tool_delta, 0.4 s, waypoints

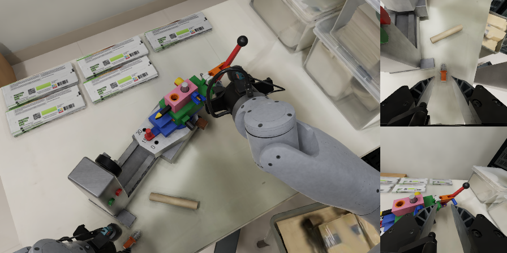R 81 593 421, -19 54 82, 94 -14 31, 28. L -152 761 93, 28 90 33, 76 0 -64, 35. Camera 809, 0 89 46, 100 0 0

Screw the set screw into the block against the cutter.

R500500500500500500502 L493501530501499501501
